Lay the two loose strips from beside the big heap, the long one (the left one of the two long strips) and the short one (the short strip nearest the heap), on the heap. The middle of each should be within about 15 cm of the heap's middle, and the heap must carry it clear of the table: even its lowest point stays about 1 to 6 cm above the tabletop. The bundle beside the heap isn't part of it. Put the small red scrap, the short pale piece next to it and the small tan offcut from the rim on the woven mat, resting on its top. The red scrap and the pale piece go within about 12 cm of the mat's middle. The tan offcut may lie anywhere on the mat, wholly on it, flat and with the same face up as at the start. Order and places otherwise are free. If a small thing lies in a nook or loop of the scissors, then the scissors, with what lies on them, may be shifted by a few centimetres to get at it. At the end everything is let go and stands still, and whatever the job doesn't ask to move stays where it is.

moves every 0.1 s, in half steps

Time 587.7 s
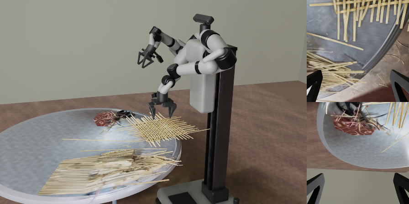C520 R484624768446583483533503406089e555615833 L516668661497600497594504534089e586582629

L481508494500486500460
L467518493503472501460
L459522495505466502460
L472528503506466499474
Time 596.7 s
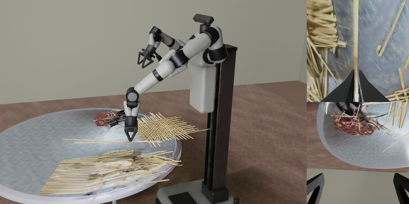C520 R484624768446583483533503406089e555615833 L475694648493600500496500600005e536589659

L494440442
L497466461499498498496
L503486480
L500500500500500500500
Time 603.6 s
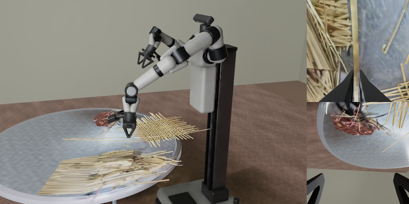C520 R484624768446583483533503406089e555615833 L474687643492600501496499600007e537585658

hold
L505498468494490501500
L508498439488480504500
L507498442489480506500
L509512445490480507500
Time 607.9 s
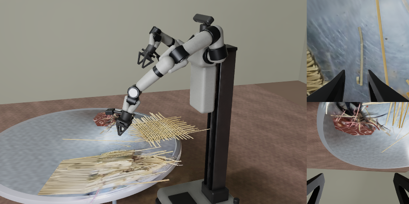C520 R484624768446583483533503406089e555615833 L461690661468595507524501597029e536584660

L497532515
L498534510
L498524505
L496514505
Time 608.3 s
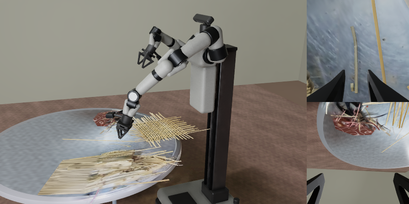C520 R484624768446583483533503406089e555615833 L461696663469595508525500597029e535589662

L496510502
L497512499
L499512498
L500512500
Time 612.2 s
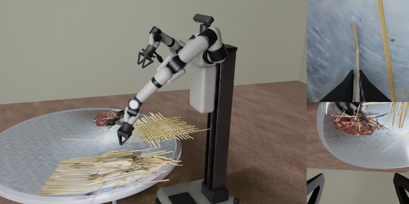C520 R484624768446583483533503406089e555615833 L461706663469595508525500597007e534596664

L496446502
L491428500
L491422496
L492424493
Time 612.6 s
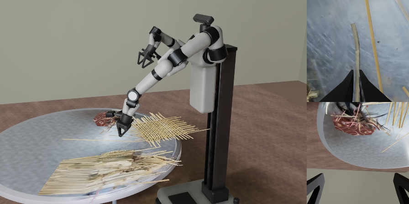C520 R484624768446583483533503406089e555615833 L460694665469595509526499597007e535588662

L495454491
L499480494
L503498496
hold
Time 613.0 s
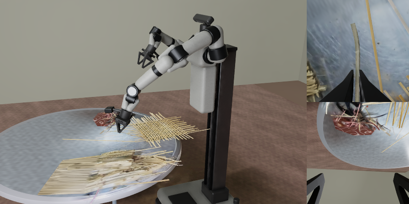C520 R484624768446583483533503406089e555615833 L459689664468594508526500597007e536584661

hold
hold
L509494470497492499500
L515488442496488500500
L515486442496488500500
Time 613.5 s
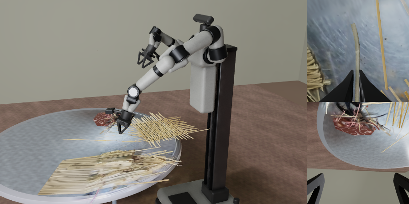C520 R484624768446583483533503406089e555615833 L461689658468595506521501598007e537583659

L512484437495486503500
L514486436495484503500
L514488433495482503500
L516490424493480504500
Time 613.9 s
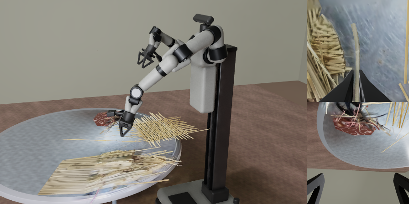C520 R484624768446583483533503406089e555615833 L465687646467595499509505599007e540582656

L516492424493480504500
L514494429494482506500
L513496427496482505500
L515498422495482503500
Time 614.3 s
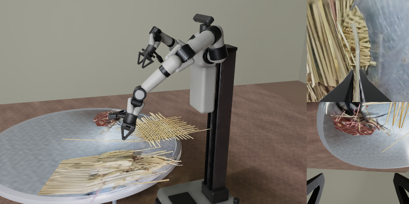C520 R484624768446583483533503406089e555615833 L468685633466594491497508600007e543581653

L511500440496486502500
L511512453498492501500
L509520461499496503500
L507520467499496503500
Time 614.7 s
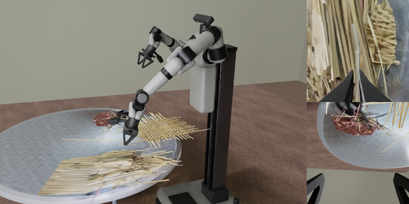C520 R484624768446583483533503406089e555615833 L471688623467593487490510599007e544584651

L502522478
L498520483
L495520491
L494518501
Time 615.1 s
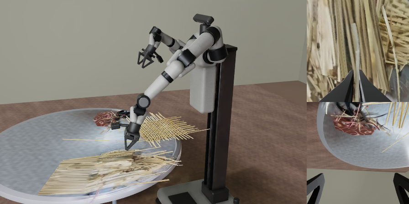C520 R484624768446583483533503406089e555615833 L472692619467593486489511599007e544587651

L492512502
L492508502
L491508500
L490510503
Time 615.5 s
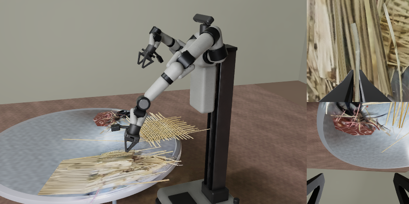C520 R484624768446583483533503406089e555615833 L472693618467593486489511599007e543589651

L493512504
L493510504
L492506502501504502514
L490500503501504502510
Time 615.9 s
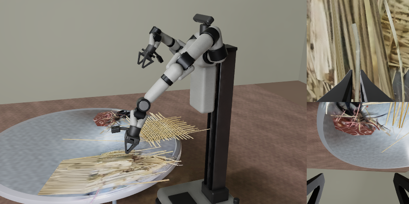C520 R484624768446583483533503406089e555615833 L472696618467593487489510599013e543590652

L490498503499502503506
L493498504
L493498504
L494498501
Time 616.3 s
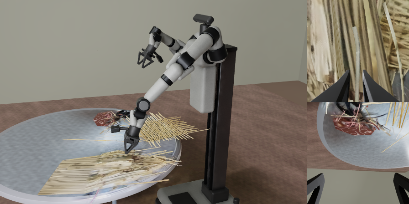C520 R484624768446583483533503406089e555615833 L472695619466593487490510599016e542590652

L496498500
hold
hold
hold
L502470499502500499500
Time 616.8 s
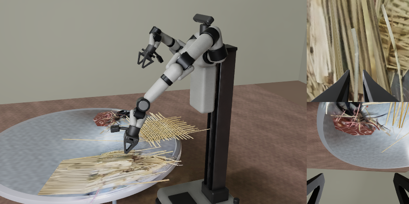C520 R484624768446583483533503406089e555615833 L471695619466593487490510599016e542590652

L503442501
L512408505507502487540
L522390504511502478540
L529398516515502481540
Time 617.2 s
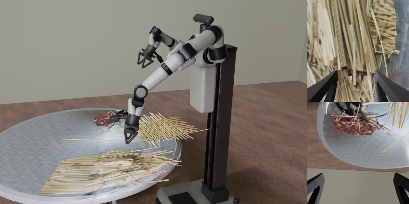C520 R484624768446583483533503406089e555615833 L474679622474596493493505600054e545579652

L534412525514502484540
L527452517508500489530
L515484503504498495515
L510502502
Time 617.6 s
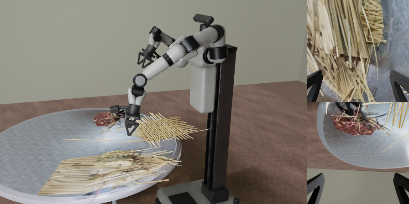C520 R484624768446583483533503406089e555615833 L476669624478598497495502600088e547571652

L510506502
L510506502
L510504502
L509504500
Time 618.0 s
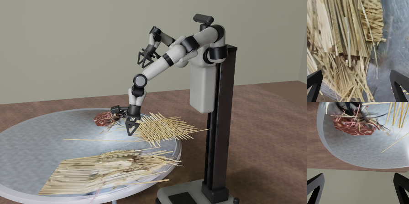C520 R484624768446583483533503406089e555615833 L477670624479598498494501600088e547571652

L504502500
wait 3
Re500500500
R495502498499502498500e496500500
R489504497495502496500e491500500
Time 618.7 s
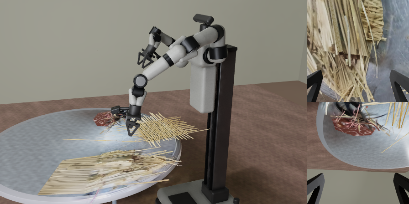C520 R484624767447583483533502406089e554615833 L477670624479598498494501600088e547571652

R484504495493504495500e487500500
R477502494493506495500e482500500
R473504492490506494500e477498499
R468504492489508492500e475496500
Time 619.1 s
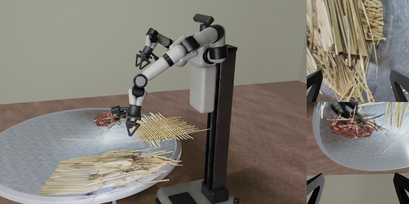C520 R480627766451585480530495405089e551615833 L477670624480598498494501600088e547571652

R465506489487508489500e470496500
R461508487487508489500e465494498
R460510485487510489500e465494498
R458512484489512488500e464492496
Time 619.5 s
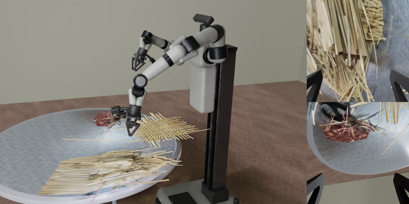C520 R474630764459588476523484404089e545615833 L477670624480598498494501600088e547571652

R458516484488512486500e461490496
R457514482488512486500e461486496
R457518482490512485500e461484496
R457522482492514484500e460482494
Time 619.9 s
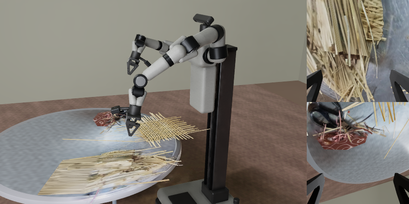C520 R467635760467590472514475404089e539613832 L477670624480598498494501600088e547571652

R458524484492514486500e462482493
R460526485494514485500e464480492
R463530486496514484500e465478494
R467530488497516486500e467474493
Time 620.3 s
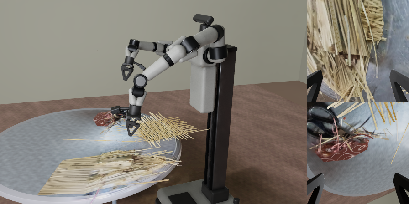C520 R460645757479593471499470405089e531609830 L477670624480598498494501600088e547571652

R468530492500516487500e471472493
R475536495502516487500e473472492
R478540498503516489500e476472493
R480536501504516491500e478470493
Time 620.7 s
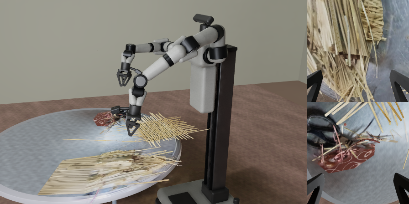C520 R457654755486596474486472405089e526604829 L477670624480598498494501600088e547571652

R488540507508516489500e480470492
R490540512509516491500e483470493
R492536515508516494500e486468494
R497536520510514493500e490468494
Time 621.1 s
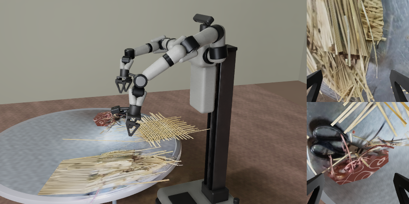C520 R458665757493598481474480406089e523599828 L477670624480598498494501600088e547571652

R502538524511514494500e490470494
R502534524512514496500e494472494
R503528528512512496500e495472496
R506528528510510497500e497472495
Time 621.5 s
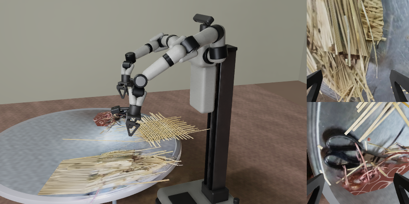C520 R461674762498599489465489407089e522594827 L477670624480598498494501600088e547571652

R504524529509510500500e501474497
R505522531512510501500e501476497
R507518530512508501500e501480497
R506516528509508500500e502482499
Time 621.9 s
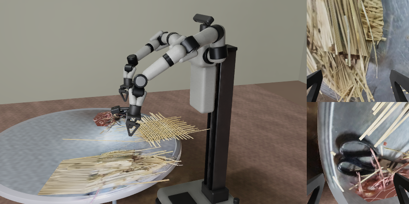C520 R465679767500600496460497408089e522591826 L477670624480598498494501600088e547571652

R502512526505506502500e502484499
R501510522505506502500e502486499
R500506516505504502500e502490499
R497500511e502494499
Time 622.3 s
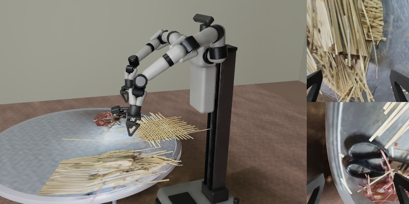C520 R466682770501600499458500409089e523588826 L477670624480598498494501600088e547571652

R494496506e500496500
R495498503
R494498501
R496500500
R496500500
hold
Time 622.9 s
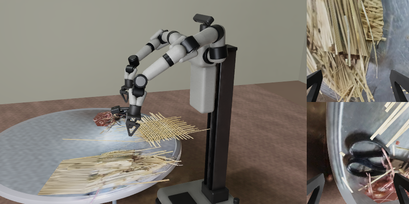C520 R466681771500600500457500410089e523588826 L477670624480598498494501600088e547571652

hold
hold
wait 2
R500512513500516500460
R499526528500532500460
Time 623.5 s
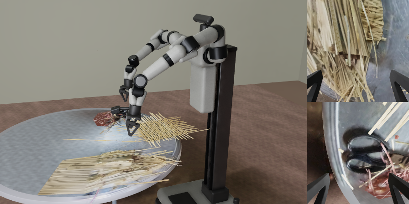C520 R464682772497600500451499413065e523588826 L477670624480598498494501600089e547571652

R508534532501538497460
R515536528499538494470
R510532524498538496485
R507530521499538498500
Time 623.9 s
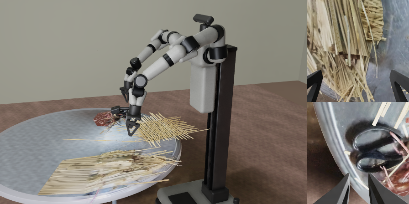C520 R463686777497600500432498427023e524588826 L477670624480598498494501600089e547571652

R511534521500538496500
R512536518500538496500
R510538515498534496500
R511538508498528496500
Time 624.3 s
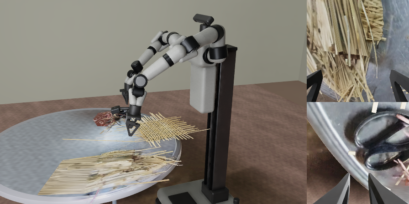C520 R463693781497600500414498448023e524591826 L477670624480598498494501600089e547571652

R512534505498522496500
R512524501498514496500
R510520502498506496500
R510520502
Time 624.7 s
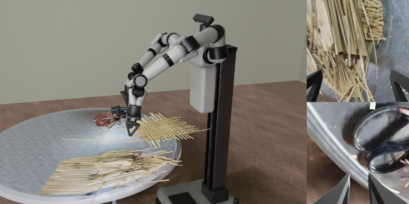C520 R464696782497600500410498456023e523594826 L477670624480598498494501600089e547571652

R510522502
R508520498500502496500
R506518499
R509518500
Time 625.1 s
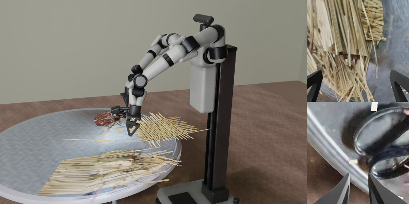C520 R464699782498600499410498456023e523596826 L477670624480598498494501600089e547571652

R508514502
R508510502
R507506501
R507506501
R508506502
R508506502
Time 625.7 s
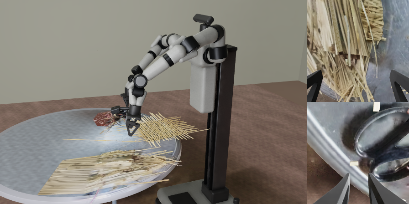C520 R464700782499600500410499457023e523597826 L477670624480598498494501600089e547571652

R506504503
R504502503
R503502501
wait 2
R505508497
R510516497500496500500
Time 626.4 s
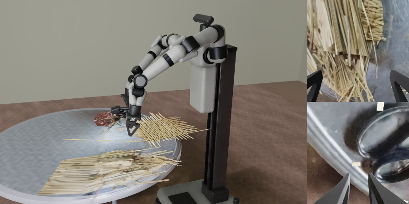C520 R465701782499600500410499456023e523597826 L477670624480598498494501600089e547571652

R508522498
R506522499
R501516497
R499512494
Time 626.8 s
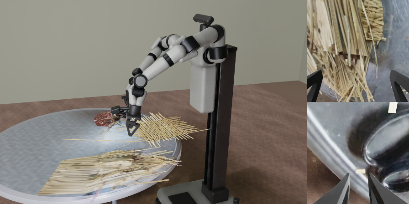C520 R466705783500600501410501456023e523600825 L477670624480598498494501600089e547571652

R498512496
R497508495
R497506495
R497506495
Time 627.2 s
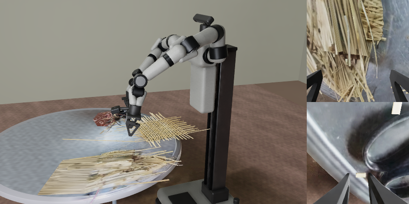C520 R466707783500600501410501456023e523601825 L477670624480598498494501600089e547571652

R496508497
R498510496
R498508496
R498508496
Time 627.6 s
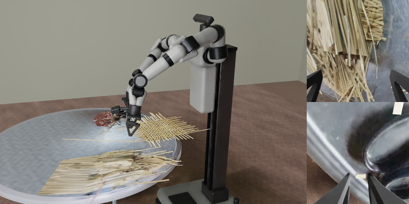C520 R466707783500600501410501456023e523601825 L477670624480598498494501600089e547571652

R499508498
R498508496
R498508496
R499508498
R499508498
R499508498
R498508496
R498508496
R498508496
R498508496
R498508496
R499508498499500503495
R498508496499500503495
R499508498496500502495
R502506499498500501495
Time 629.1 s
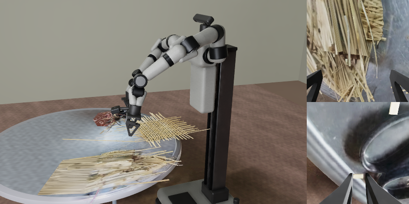C520 R465707782499600501411500455016e523602825 L477670624480598498494501600089e547571652

R502506499498502501495
R502506499498502501495
R504508498498500501495
R504506498498500501495
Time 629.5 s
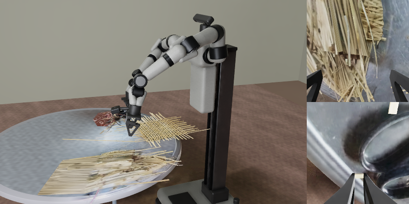C520 R465707782499600500411499455011e523602825 L477670624480598498494501600089e547571652

R504506498500500500495
R506506499500502500495
R504506498498502501495
R505484497498500501509
